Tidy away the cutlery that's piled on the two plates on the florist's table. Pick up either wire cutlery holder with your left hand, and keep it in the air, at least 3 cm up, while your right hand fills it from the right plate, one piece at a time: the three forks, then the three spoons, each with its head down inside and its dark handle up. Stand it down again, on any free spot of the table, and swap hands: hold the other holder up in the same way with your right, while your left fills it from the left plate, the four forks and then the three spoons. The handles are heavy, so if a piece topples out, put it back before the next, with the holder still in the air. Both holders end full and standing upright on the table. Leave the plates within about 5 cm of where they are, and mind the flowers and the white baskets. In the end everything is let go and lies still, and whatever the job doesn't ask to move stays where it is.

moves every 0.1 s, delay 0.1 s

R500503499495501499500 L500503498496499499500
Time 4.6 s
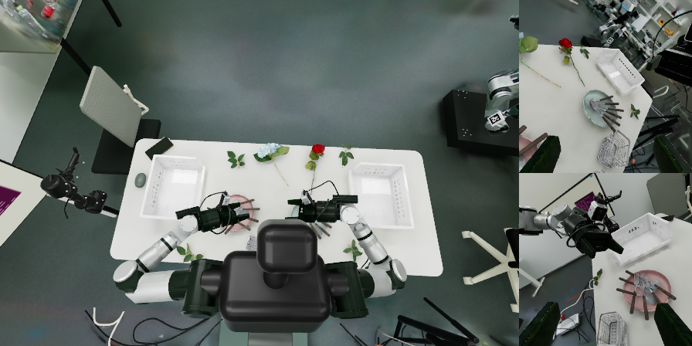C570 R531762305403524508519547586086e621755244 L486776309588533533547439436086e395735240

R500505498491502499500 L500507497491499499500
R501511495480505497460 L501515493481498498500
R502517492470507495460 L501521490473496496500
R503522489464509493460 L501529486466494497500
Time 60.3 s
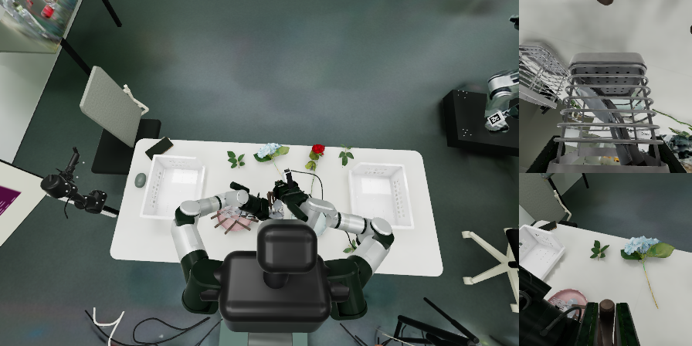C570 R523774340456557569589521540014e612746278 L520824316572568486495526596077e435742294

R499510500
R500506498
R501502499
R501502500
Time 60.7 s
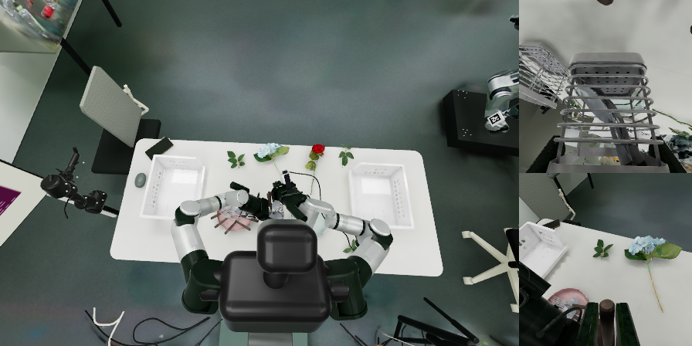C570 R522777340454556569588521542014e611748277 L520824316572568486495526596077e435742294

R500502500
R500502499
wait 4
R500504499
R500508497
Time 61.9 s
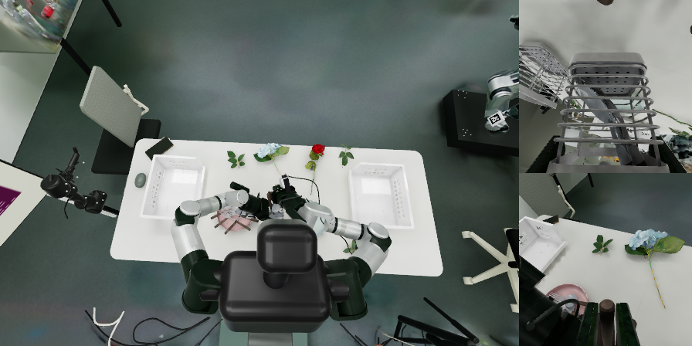C570 R522785337454556569588521542014e611752273 L520824316572568486495526596077e435742294

R500531487
R500525490e496516481
R500515494e496511487
R500508497
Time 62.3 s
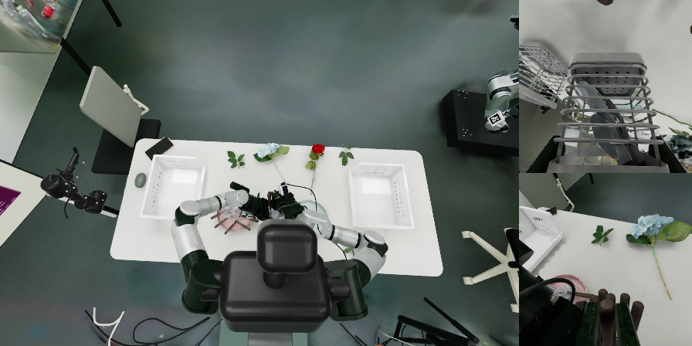C570 R522796332454557568588521542014e610758266 L520824316572568486495526596077e435742294

R500502500500501500514
R500502500500501500513
R500501500500500500511
hold
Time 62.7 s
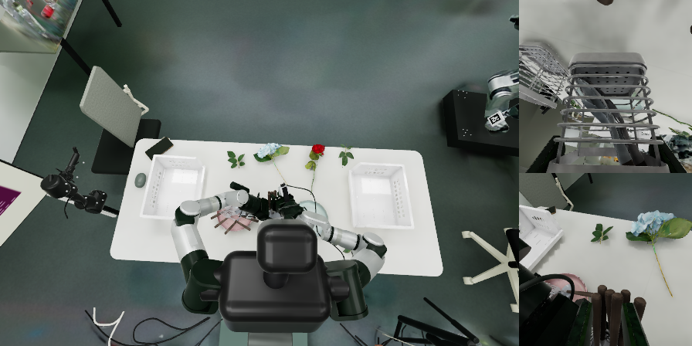C570 R521797332454557569589522541025e609759265 L520824316572568486495526596077e435742294

hold
hold
hold
R503496498
R505493495
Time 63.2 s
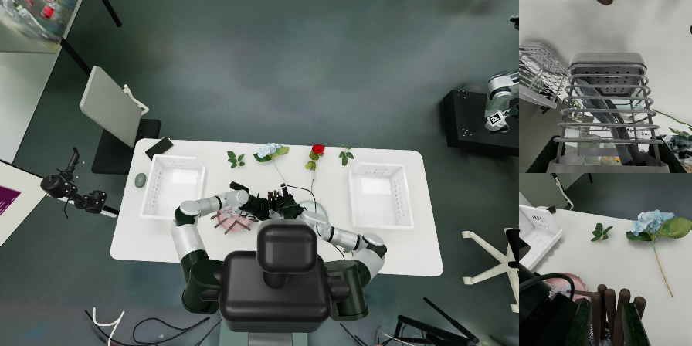C570 R522797331454557568588522541026e610759264 L520824316572568486495526596077e435742294

R515488489498500499500
R525486484495501498500
R543489484491501495500
R556494483486501493500
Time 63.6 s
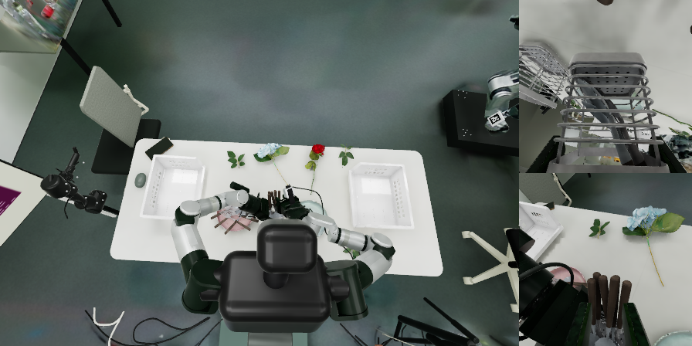C570 R529793326456562565589522540026e617752263 L520824316572568486495526596077e435742294

R568499486483501491500
R572502488481501491500e535432489
R568502492483501491500e524439489
R561503493485502492500
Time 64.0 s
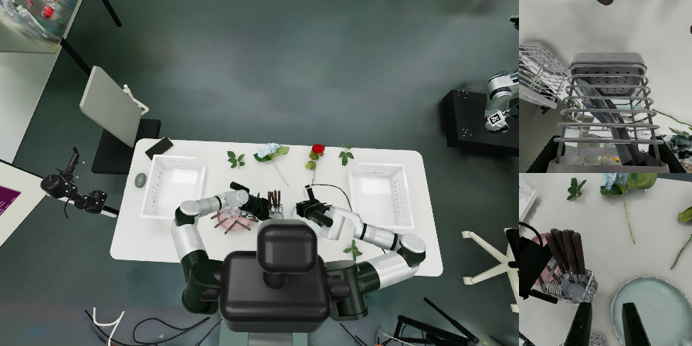C570 R555794319463581545591523534026e631728261 L520824316572568486495526596077e435742294

R543503495490502494500
R527501499494502496500
R511500499497500499500
R504499501
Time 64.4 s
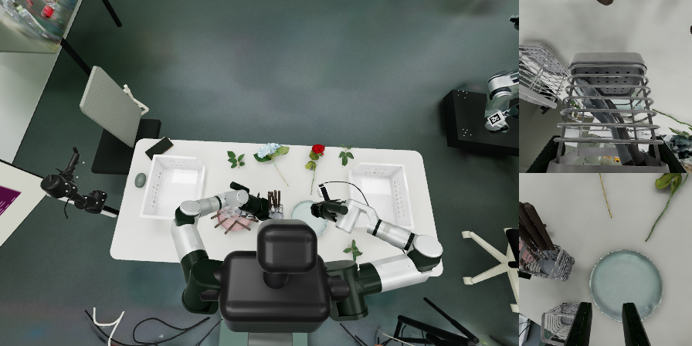C570 R570795316470589534593521529026e635715258 L520824316572568486495526596077e435742294

hold
hold
hold
R499502497497504499500 L502498502501499500490
R498503494495507498500 L504496505501498500490
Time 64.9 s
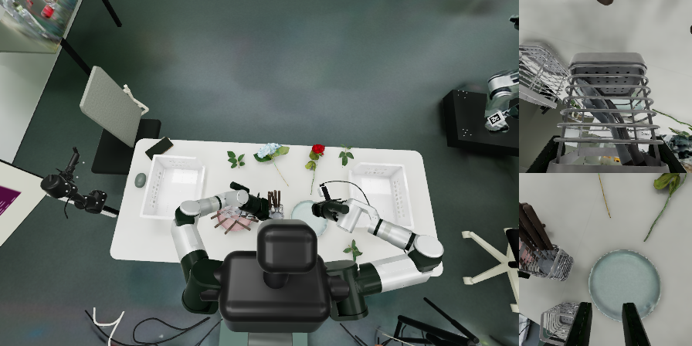C570 R571795316471590533594521527026e635715259 L520824316572568486494526596077e435742294

R494507487489513497540 L511491513503496501490
R493511480484520496540 L516488520505495501490
R489515474479526498540 L524486525507494501490
R488518470476530499528 L528489529508492501490
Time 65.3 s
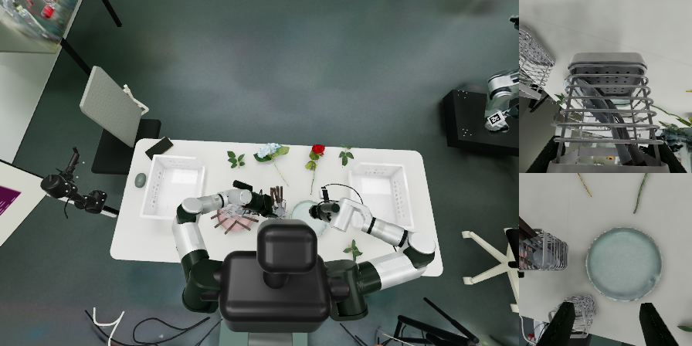C570 R571799309483596520598518498064e633721262 L525820322572569494487521597077e438739297

R488520471475532501515 L530495531509492501490
R488521471475532505505 L529502532508491502490
R490523471476532509500 L527511531508491502490
R491525470476533511500 L527516530508492502490
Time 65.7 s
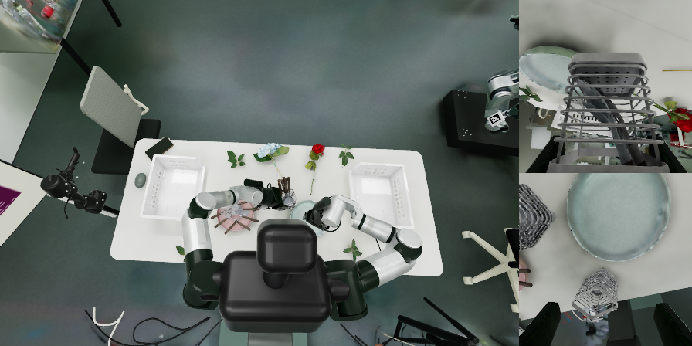C570 R566807297481598492585512448085e629732265 L537820335570570512474511596077e450737301

R492527470478534513500e504518471 L522522525506493503490
R492528470480534516500e505518463 L520524522506493502490
R494526471483531516500 L513525516504495501490
R496523475487527514500 L508524509502497501490
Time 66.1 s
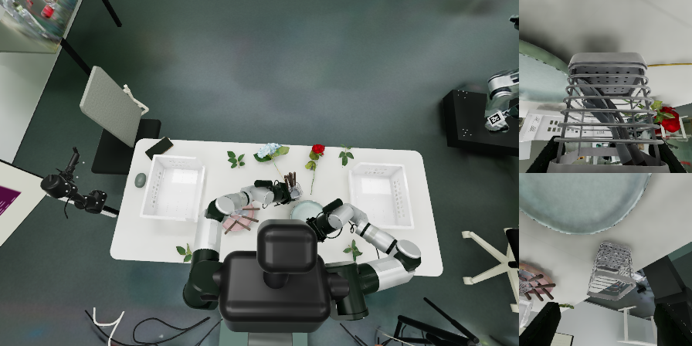C570 R562818286453586480548506413085e630738255 L546828344566571524465501594077e465744298

R497516483491518510500 L502518505
R499510488494511506500 L500513502
R499504496498506503500 L500507501
R500502498 L500503501
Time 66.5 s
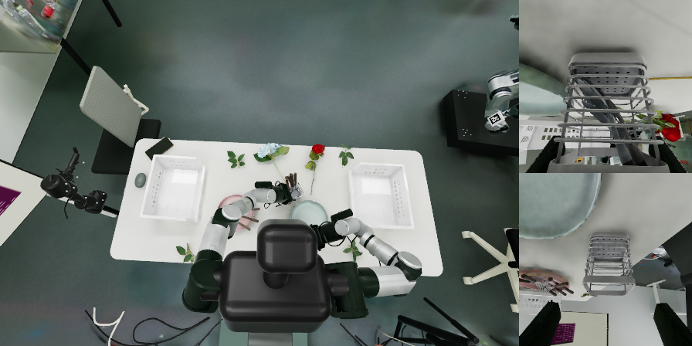C570 R561823280438577483526500403085e630741245 L547835346565571526463499593077e472752292

L500501500500500500514
L500501500500499500510
L500501500500500500508
hold
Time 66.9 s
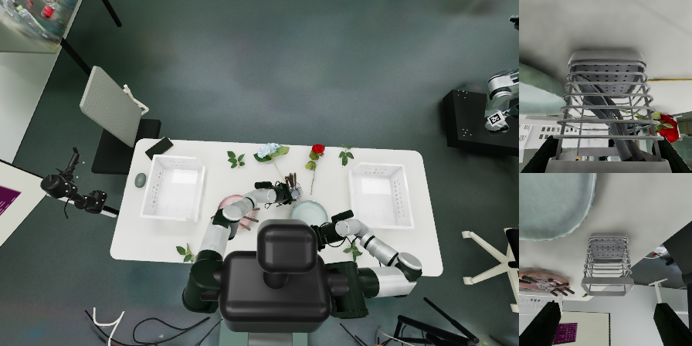C570 R561824279438577484525500403085e630741245 L548835346565571527462500593085e473752291

hold
hold
hold
hold
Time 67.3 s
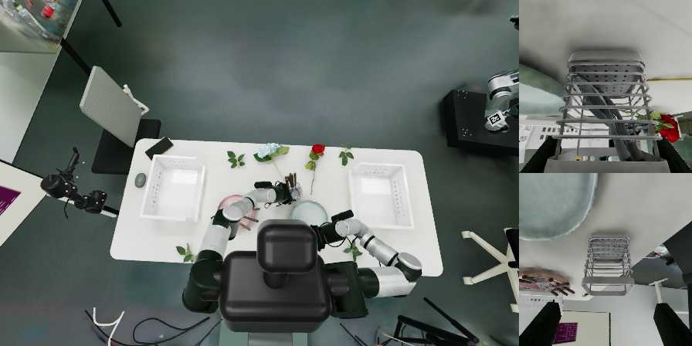C570 R561824279438577484525500403085e630742245 L547835346565571527463500593085e472752291

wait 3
R497502499 L495498498
R494504498 L491496497
R488509497500499500500 L479492494
R484513497 L472488490
R479516496 L468488482504508503500
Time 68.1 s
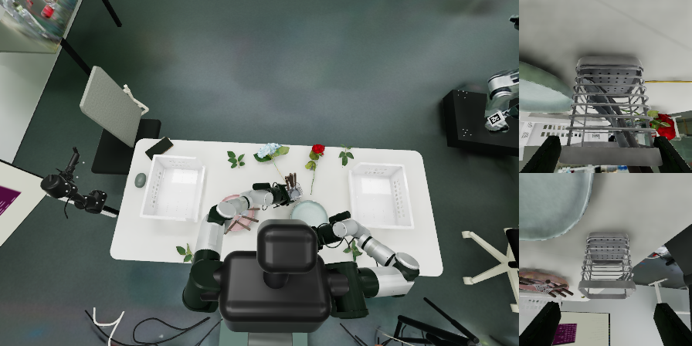C570 R558826278438577484525500403085e629744245 L542833344566570527461501592085e464748295

R476518494500499500500 L471488478506514505500
R476517494 L479492473510523508460
R477516495 L486495470514531509460
R482513496 L491497466516536510460
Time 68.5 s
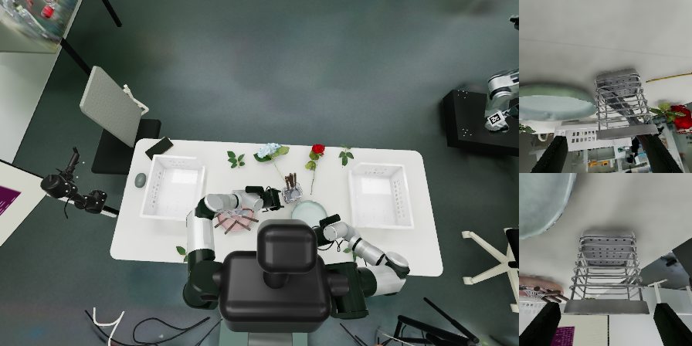C570 R549834276438577483526500403085e624752246 L532830333565573518488487598063e452738301

R485510497 L492497468517537509473
R492506499 L491497469517539509486
R495503500 L489496471517539508500
R498502501501500500460 L487495473517539506500e485499497
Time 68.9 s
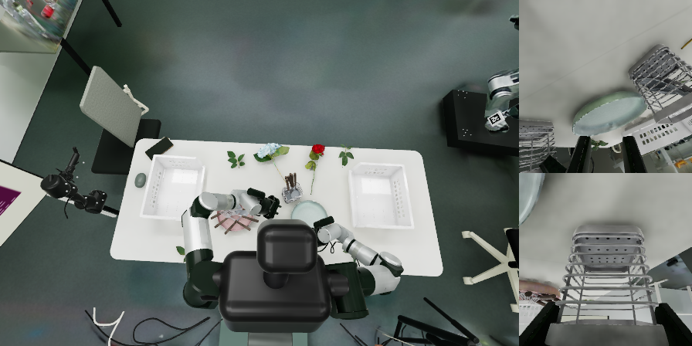C570 R544837275438576483526500403085e620756246 L528829319560580501545465582027e448735301

R499501501500500500460 L486495474517539505500e485501496
R500500501500499499460 L484496476516538504500
R500500501500499499460 L483495476516540504500
R500500500501500500460 L480494480516540503500
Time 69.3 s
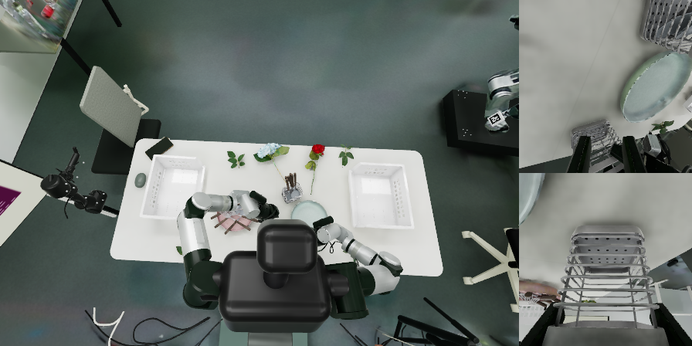C570 R544837275438576483526500403077e620756246 L523828309552585490580455539027e444734301

L479494482516540503500e490494499
L478494485515540503500e489495498
L480493486514541502500
L478493489514541502500
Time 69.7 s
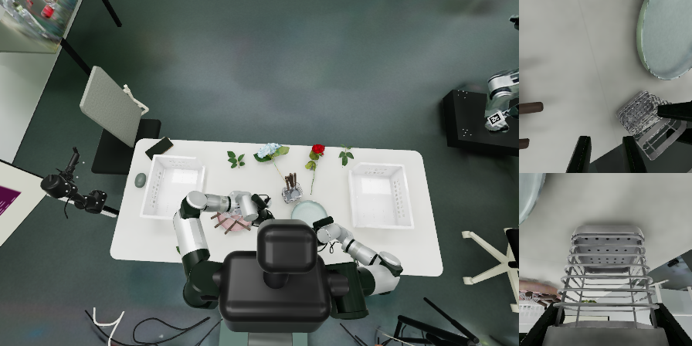C570 R543837275438576483526500403077e620756246 L513826300538591482585458467027e440731301

L477493491514541502500
L476492493514541502500e490492499
L476491495514542502500e489494498
L478491497512540502500
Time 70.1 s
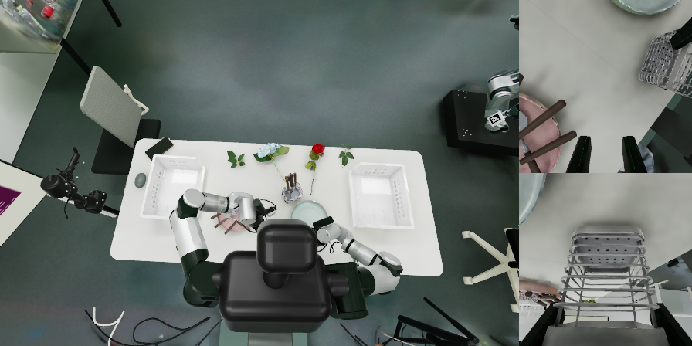C570 R543837275438577483526500404077e620756246 L503823297523596482547473416027e438726302

L478490499512541502500
L477489503512542503500
L477488504512542504500e491493498
L481488505511537504500e489498496
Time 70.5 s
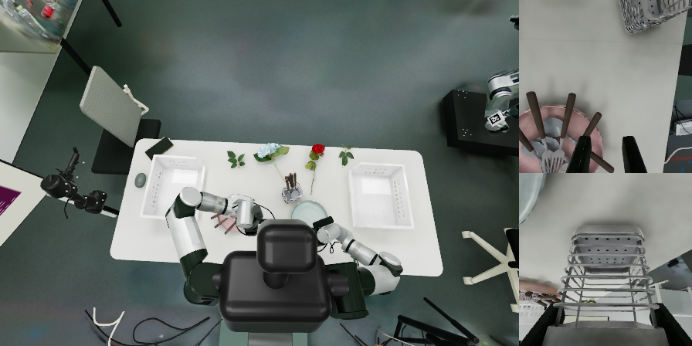C570 R543837275438577484526500403077e620756246 L494819297510599489488491401027e436721302

L485490504508531503500
L490493503505522502500
L493495504504513502500
L496497502502506501500e494505497
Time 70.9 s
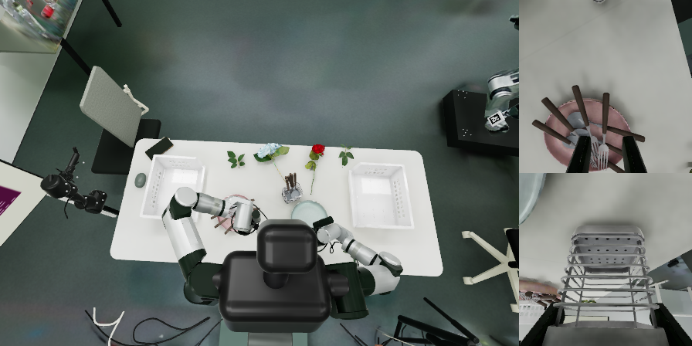C570 R543837275438577484526500403077e620756246 L489816298504600497450499413027e433719302

L498498501e494507496
hold
hold
hold
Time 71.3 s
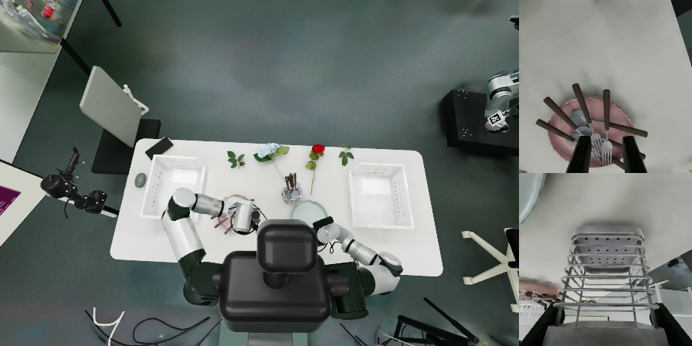C570 R543837275438577484526500403077e620756246 L488815298503600498447500415027e432720301

hold
R500497500 L499509501
R500493500 L499517501
R501483504499501500490 L498532499
R503475508498502500490 L498543499e503536491
R508469518497504500490 L497537498e501534490
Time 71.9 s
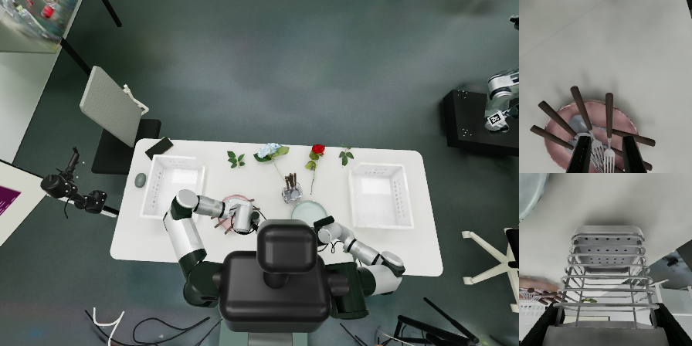C570 R544833275438577483525499403077e622753246 L488824299503600499447501415027e433725300

R511466525497507500490 L499526498
R516469534496509499490 L501512500
R519473537495510499490 L500504499
R521482542495512499490
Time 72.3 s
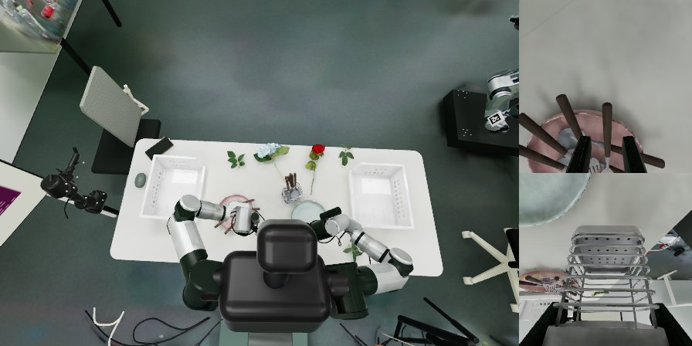C570 R550821285437576484514491401077e626747250 L487833299503600498447500415027e434734298

R522488543494512499490 Le497506496
R523498543493512500490 Le497506496
R522505545493513501490
R517511538494512501490
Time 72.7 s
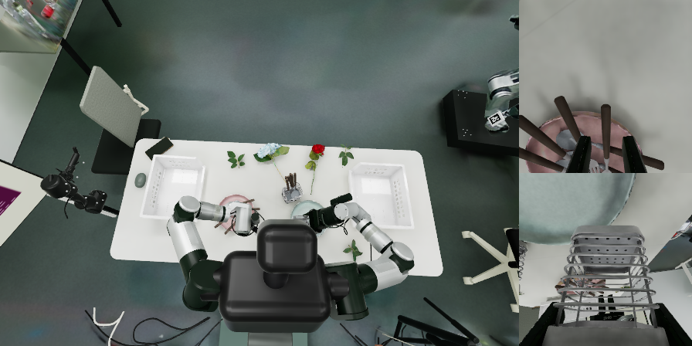C570 R559818299436576487499483402077e626745255 L487833299503600498447500415027e433735297

R513513534496510501490
R507510523497506501490
R503506515498504501490
R499501507
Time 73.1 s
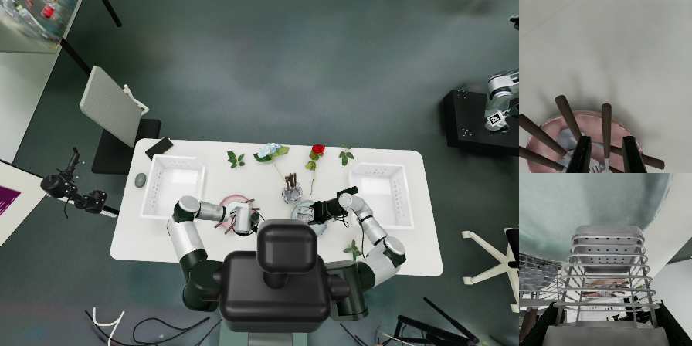C570 R566824312435575491485475404077e621749261 L487833299503600498447500415027e433735297

R498499503
R497498502
R497498502
R497498502
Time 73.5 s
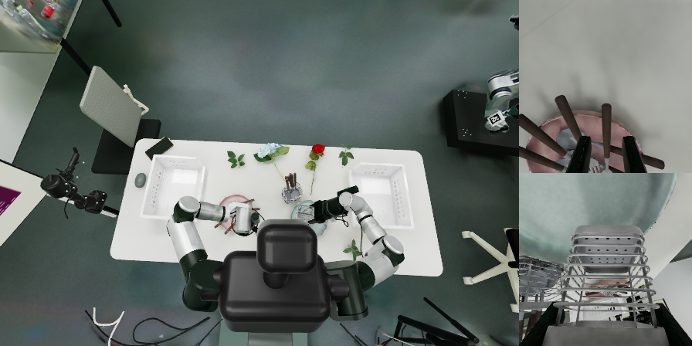C570 R567825313435575491484475405077e620749262 L487833299503600498447500415027e433735297

R497498502
R498498501
hold
hold
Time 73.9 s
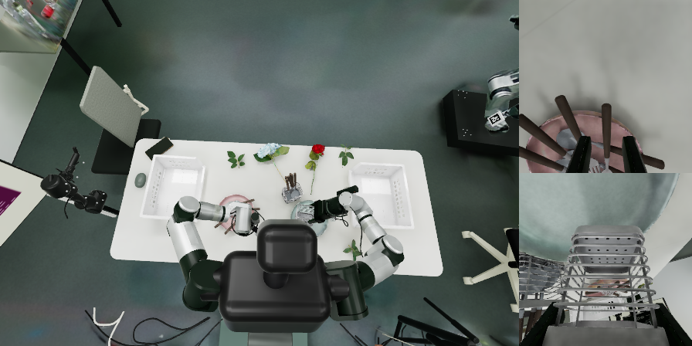C570 R566824313434574491484475405077e620750262 L487833299503600498447500415027e433736297

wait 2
L500504500
L500509500
L501519499500499500500
L501528498
L501529496
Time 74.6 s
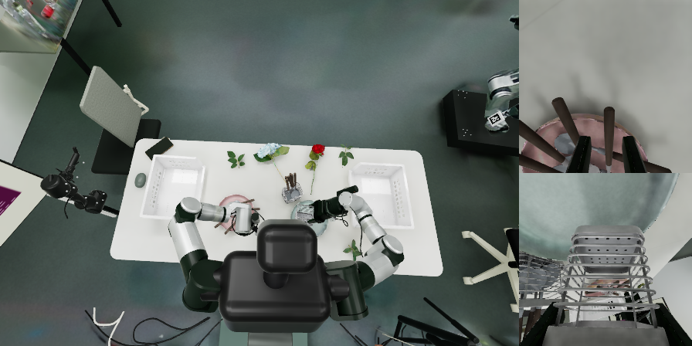C570 R566824313434574491485475405077e620750262 L487839300503600499448500415027e434738296

L501527497
L501518497e503516492
L500509498e500511493
L502503498500500500473
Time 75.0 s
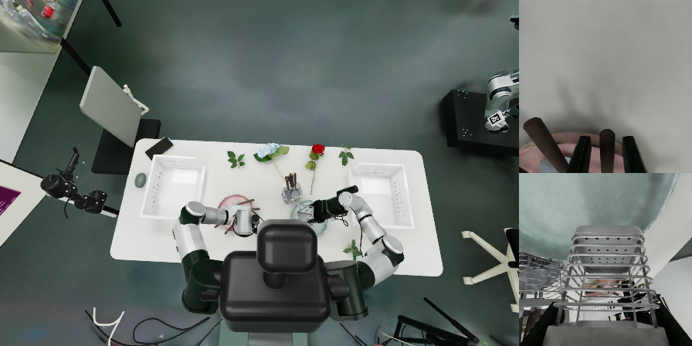C570 R566824313434574491485475405077e620750262 L487847299502600498448500415027e437745293

L502501499500500500473
L504496498500500499487
L505491497500500499488
L510477499499497499488
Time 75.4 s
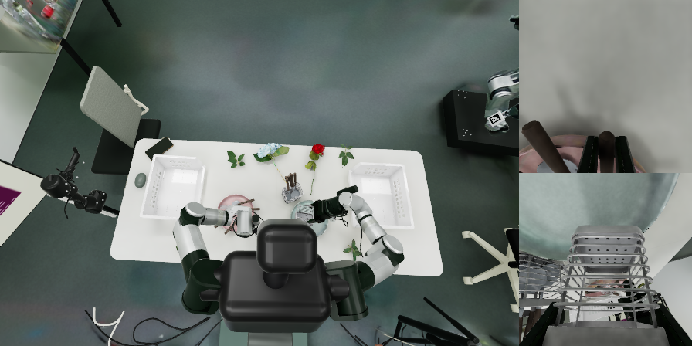C570 R566824313434574491485475405077e620750262 L487847298503600498448500415013e436745293

L515465502498495498488
L526453509497488495490
L531447513495481494490
L538443520494475490490
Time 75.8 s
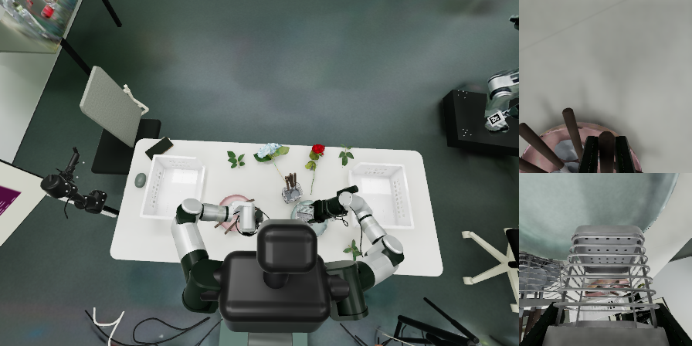C570 R566824313434574491485475405077e620750262 L494832299507600494461497408013e435739296

L542444524493471487490e498488505
L543446527494470485490e497493502
L545446527495469483490
L545449527496468481490
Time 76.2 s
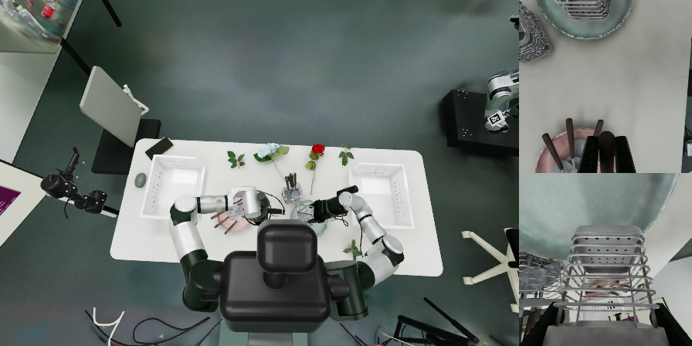C570 R566824313434574491485475405077e620750262 L509812307525596491496492400013e435734298

L547450528498469479490
L549453529501469476490
L551455528504469475490
L552460526507470474490
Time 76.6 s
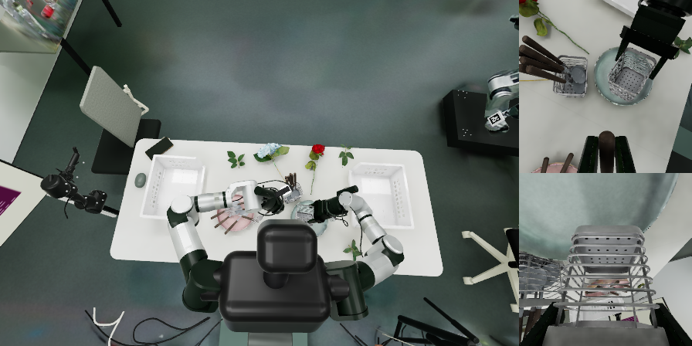C570 R566824313434574491485475405077e620750262 L531790322557581512545482412013e435736297

L553462526509470473490
L550471522511473474490
L531485510507485484490
L531490511507483485490e538541473
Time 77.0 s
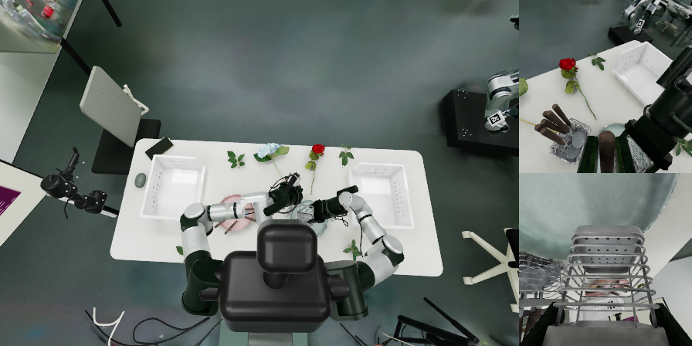C570 R566824313434574491485475405077e620750262 L550776333569554548568473432013e446751292

L531491519510480484490
L533499510508484484490
L517508506504491491490
L509510501500497496490
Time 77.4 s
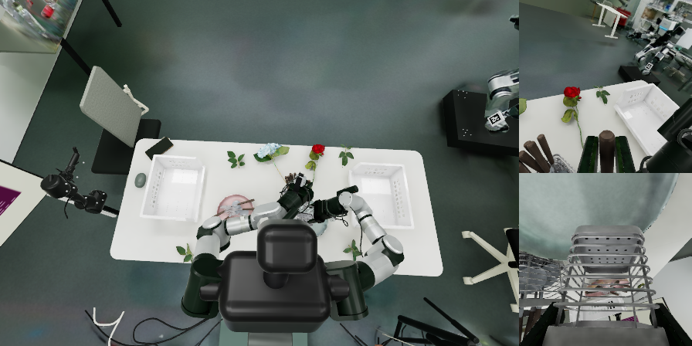C570 R566824313434574491485475405077e620750262 L560773340564534569577468445013e459764282

L503506500e502499501
L502500499e500497504
L502499499
L502499499
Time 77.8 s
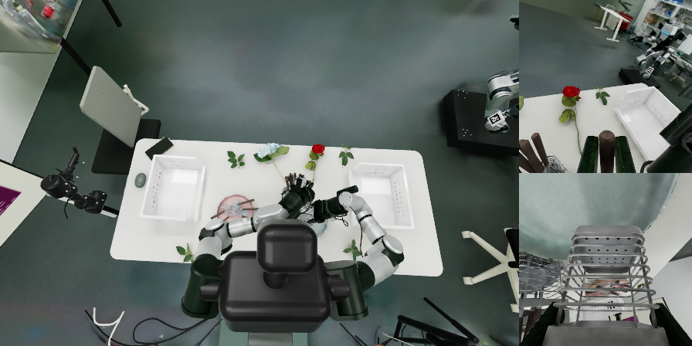C570 R566824313434574491485475405077e620750262 L562776340563532571577465447013e461765280

L502499499
L502498498
L502499499
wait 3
L501503498
L501506497
L502516494
L503523491
